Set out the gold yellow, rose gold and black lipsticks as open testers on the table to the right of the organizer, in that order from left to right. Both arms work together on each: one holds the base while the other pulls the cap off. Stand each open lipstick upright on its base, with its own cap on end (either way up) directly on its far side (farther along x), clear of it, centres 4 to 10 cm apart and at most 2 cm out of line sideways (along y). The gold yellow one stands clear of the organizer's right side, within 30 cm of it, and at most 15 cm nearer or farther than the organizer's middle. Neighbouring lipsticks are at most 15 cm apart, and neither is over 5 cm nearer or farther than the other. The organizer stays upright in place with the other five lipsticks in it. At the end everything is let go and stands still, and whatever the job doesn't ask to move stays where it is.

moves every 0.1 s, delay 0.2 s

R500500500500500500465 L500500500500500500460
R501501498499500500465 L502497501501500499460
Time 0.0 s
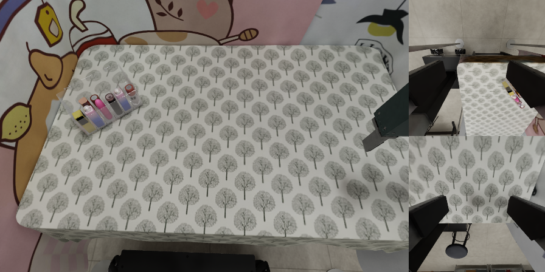C562 R585599294502600501600498497080e591583230 L371585285500600502502498600080e301511235

R501501498499500500487 L502497501501500499479
R501501499 L501499501501500500495
R501501499 L501499501
R501501498 L502498501
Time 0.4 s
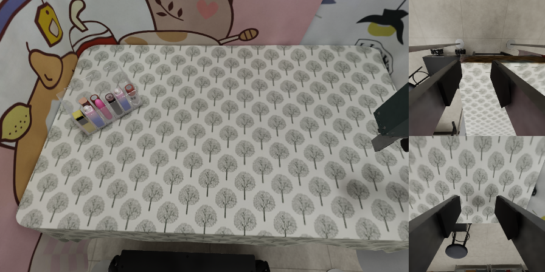C562 R585599294502600501600498497045e591583231 L371585285500600502502498600036e301511235

R501501498 L501498501
R501501499 L501498501
R501501499 L501498501
R501501498 L502498501
R501501498 L502498500
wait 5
L498504498498499500500e500501500
L491514490491497501500e501505502
L483527478483495502500e503509504
L477537466476493503500e503514505
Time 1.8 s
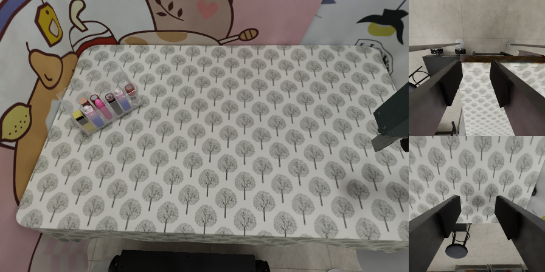C562 R585599294502600501600498497045e591583231 L370586284499600500501500600035e301511236

L472542454469491503500e505519506
L470543444464490503500e506523506
L469540436461489503500e507526505
L471534430460487503500e507530503
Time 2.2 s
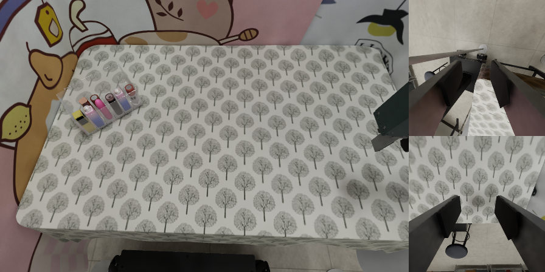C562 R585599294502600501600498497045e591583231 L358602268497592460488540591035e303518237

L473526429459486503500e508532500
L475518432460486502500e509534498
L478511436463485502500e508534495
L481506443466485502500e508532492
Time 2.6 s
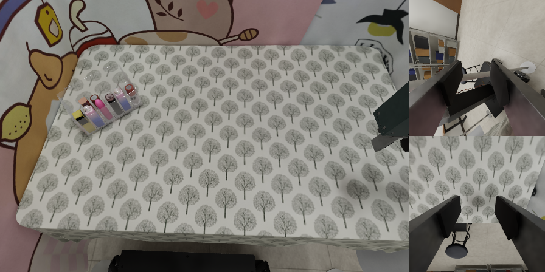C562 R585599294502600501600498497045e591583231 L345614238506551414470583547035e306531238

L482503451470486502500e509531491
L485501459474487502500e508529489
L487500467479488503500e507525488
L490499475484490502500e505519489
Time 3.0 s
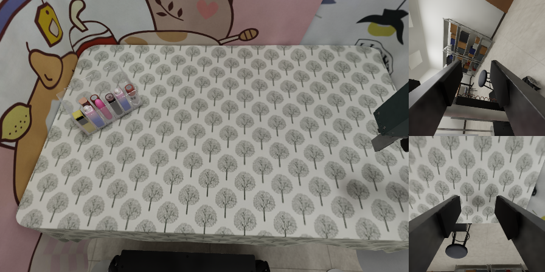C562 R585599294502600501600498497045e591583231 L336616215526505404462592495035e309544235

L493499483489493502500e504514492
L496500490494497501500e502508495
L499500496e501503498
hold
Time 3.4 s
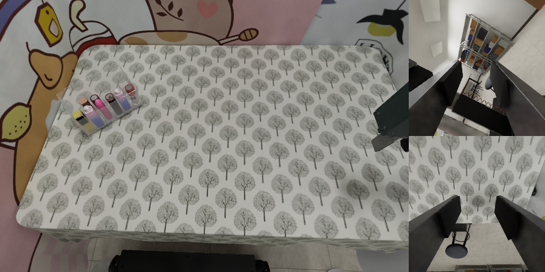C562 R585599294502600501600498497045e591583231 L332615206538486409461587470035e312552231

hold
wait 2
L499503497499501502500e502503500
L496509487495504505500e507510500
L493516474490508508500e515521499
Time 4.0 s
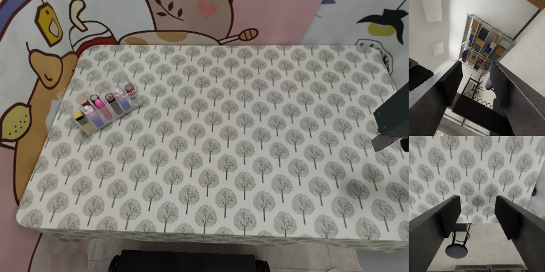C562 R585599294502600501600498497045e591583231 L332615205539485409461587469035e313553231

L489521462486512511500e523531497
L486523454483517514500e531539492
L485523448482522516500e538545485
L485520445482526516500e544547478
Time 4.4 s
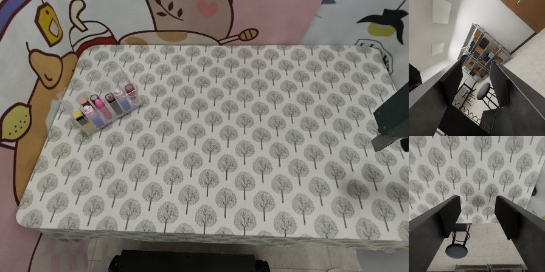C562 R585599294502600501600498497045e591583231 L327622193528475407444574463035e320563229

L485516446482529515500e550547469
L489513451484532513500e555545461
L494512457487534510500e556538453
L503511464491533507500e558531447
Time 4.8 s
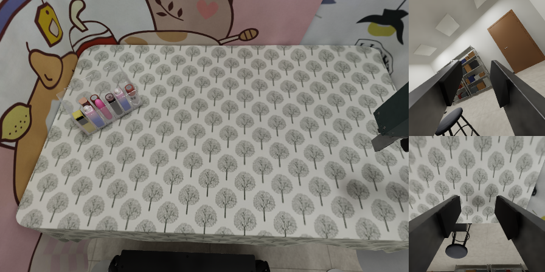C562 R585599294502600501600498497045e591583231 L319630171499455411415548477035e339582218

L511510470494532505500e555521447
L522509475496528501500e553514446
L522507482498529499500e552507445
L527506485500522497500e543500454
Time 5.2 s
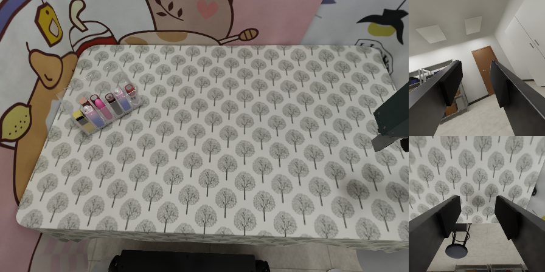C562 R585599294502600501600498497045e591583231 L321635157463443426409537517035e362594196

L526504489501517496500e535496463
L522503492502512497500e526495473
L514501495501507498500e514497486
L505500498e505499495
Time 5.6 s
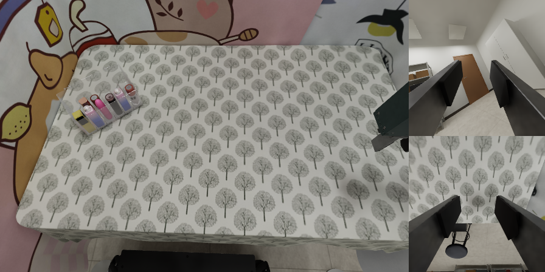C562 R585599294502600501600498497045e591583231 L331637151440445441420540545035e379594177

hold
hold
hold
hold
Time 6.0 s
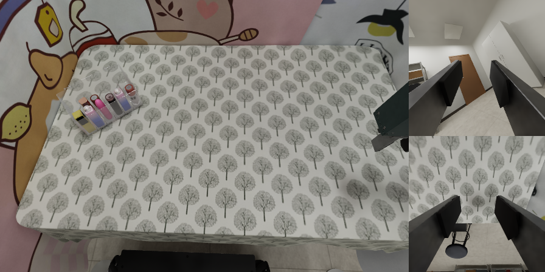C562 R585599294502600501600498497045e591583231 L334637150437447444423541548035e383593174

L504502503502501500500e502500501
L513508511507503499500e511499500
L527514523513506496500e522497497
L541518533518508494500e532495494
L553518540524509493500e538492494
L564514545527508491500e542488492
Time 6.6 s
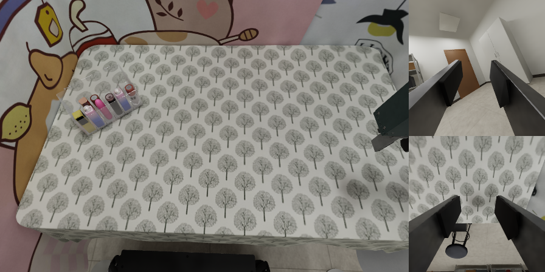C562 R585599294502600501600498497045e591583231 L341641158431457441428536559035e389592172

L570507547528506489500e543486492
L572500547528504488500e541484492
L570493544527502488500e538483494
L560489537523501490500e531484495
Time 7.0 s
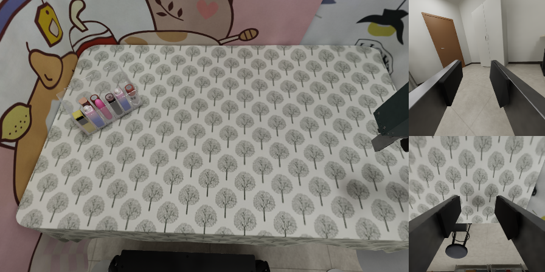C562 R585599294502600501600498497045e591583231 L370646177421493439439517577035e406588169

L546488529517500492500e524487497
L526492516509499494500e513492498
L510497505503500497500e505497499
hold
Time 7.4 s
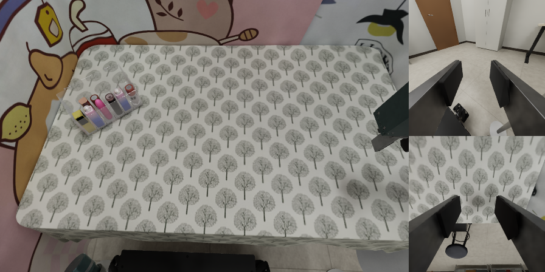C562 R585599294502600501600498497045e591583231 L393642190422523442441503581035e418582167

hold
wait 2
L502499512504499500500e500502505
L507496546515498497500e500506518
L513488586528498494500e500510534
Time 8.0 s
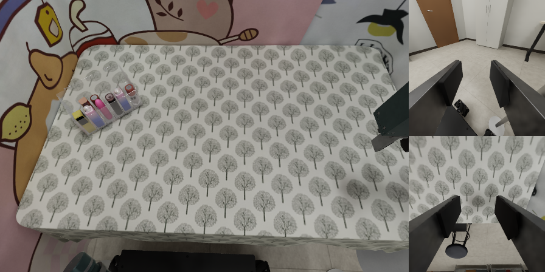C562 R585599294502600501600498497045e591583231 L395641191422526443441502581035e419581168

L519473615538498491500e500511548
L525454630544498488500e499509557
L527434629547500487500e499504562
L528419615546502487500e499499559
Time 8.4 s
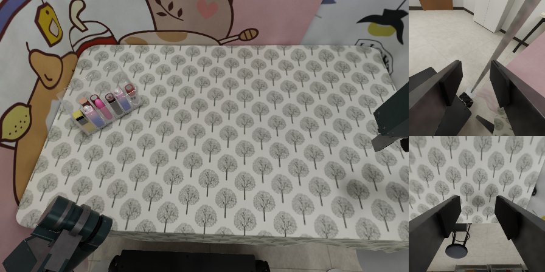C562 R585599294502600501600498497045e591583231 L402633230429558459437474573035e419585182

L526416592540504488500e499495554
L521427565531504490500e499494543
L512454535518503494500e500495526
L504482513507501498500e500498510
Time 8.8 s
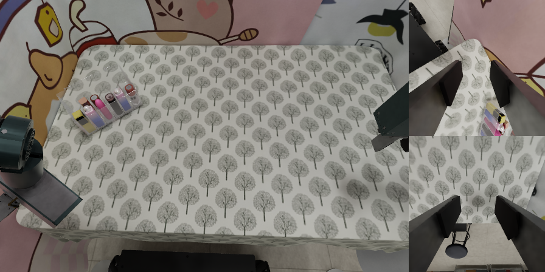C562 R585599294502600501600498497045e591583231 L415601274444583507431449551035e419585205

L501497503
hold
hold
hold
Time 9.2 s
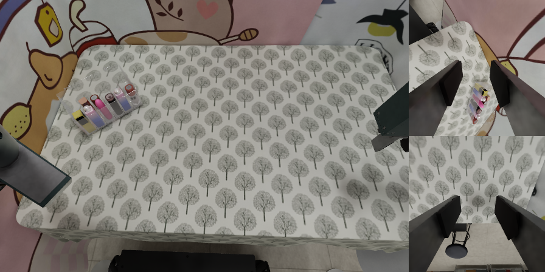C562 R585599294502600501600498497045e591583231 L417593280448584517429446546035e420584211

L498501504499500500500e500499503
L493504514496501500500e500497511
L488509527493502499500e501493521
L484512538491502497500e501488529
L482515544489503495500e501484536
L483517546487505492500e500480540
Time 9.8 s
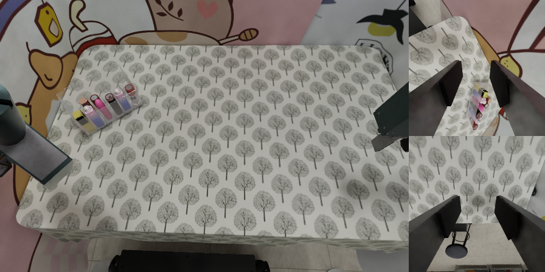C562 R585599294502600501600498497045e591583231 L414596289449585512430451552035e420581218

L488517546487507488500e500476541
L496516543488509485500e500473540
L504514539490510484500e499472537
L511510533492509484500e498473532
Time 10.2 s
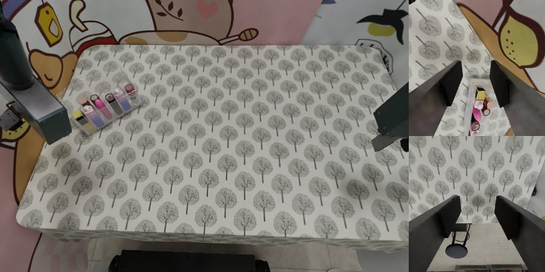C562 R585599294502600501600498497045e591583231 L409604308462593498431473567035e421572234

L514506527495508485500e498476526
L514503520497507488500e499482518
L510501511498505493500e499489511
L504499504499502498500e499496504
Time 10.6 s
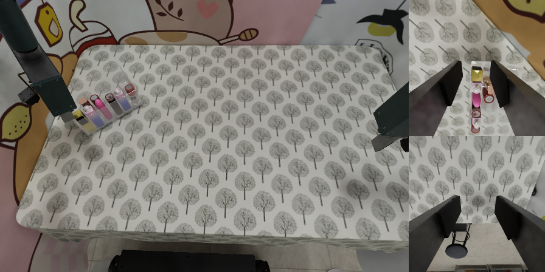C562 R585599294502600501600498497045e591583231 L414608322483598491437496578035e421562246

hold
hold
hold
hold
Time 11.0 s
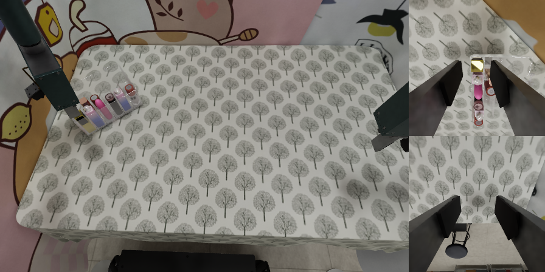C562 R585599294502600501600498497045e591583231 L416608323487599490440500580035e421560249

L500508501e500502498
L500522501500499500500e500504496
L500524500e501504496
L500513499e501502497
L501503499
hold
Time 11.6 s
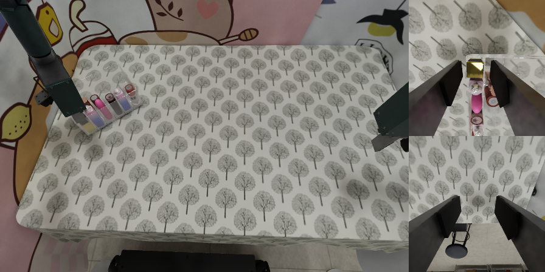C562 R585599294502600501600498497045e591583231 L416615324487599490439500579035e420560248

hold
hold
L500500500500500500464
L500500500500500500464
L500500500500500500480
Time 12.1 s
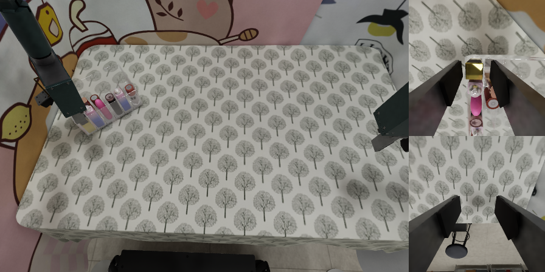C562 R585599294502600501600498497045e591583231 L416615324487599490439500579028e420560248

L500500500500500500480
L500500500500500500480
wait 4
L500477505e500491508
L501432513e499473523
L501423514e499468525
L500461510e500483512
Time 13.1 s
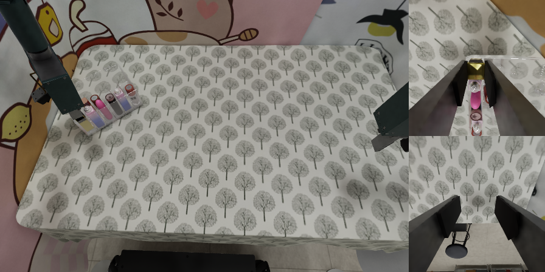C562 R585599294502600501600498497045e591583231 L416608325487598489439501579020e420558250

L501492503
hold
hold
hold
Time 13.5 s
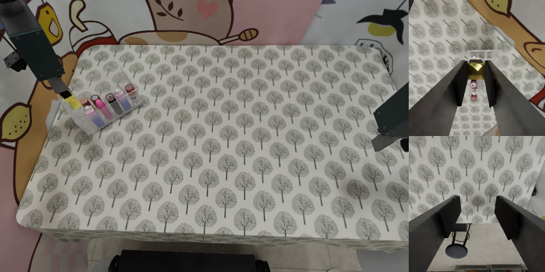C562 R585599294502600501600498497045e591583231 L417593328487599490439500579020e421551256

L502500500501502499490e500502499
L510499499501509499490e501505496
L520498498502518500490e502509494
L530498495503525500490e502513490
L537499490502531500490e502516488
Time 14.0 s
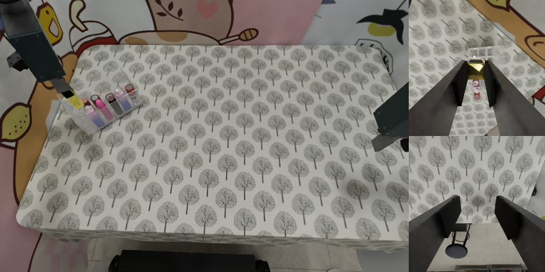C562 R585599294502600501600498497045e591583231 L420592328487599493448499585020e421552255

L543502486502536501490e501517487
L547505480501538502490e501518486
L546507474500538502490e501517486
L542509472499536502490e500515486
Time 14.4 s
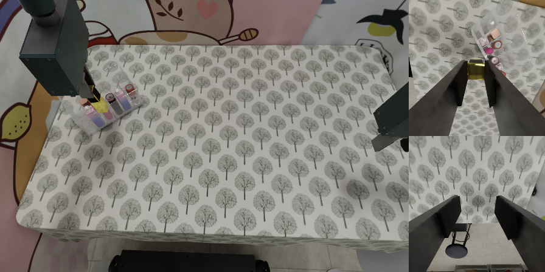C562 R585599294502600501600498497045e591583231 L437592323486599503496497600020e421559250

L537511472498531503490e500513489
L528509476498523502490e500509491
L515505486499514501490e500506494
L505502495500505501490e499503498
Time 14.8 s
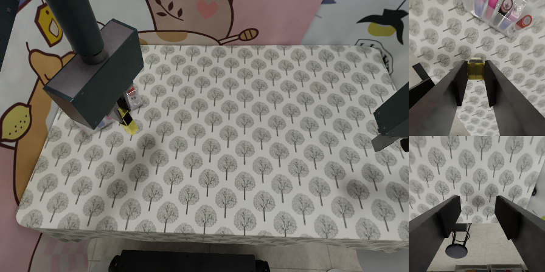C562 R585599294502600501600498497045e591583231 L455596310486599508545499589020e421565245

hold
hold
hold
hold
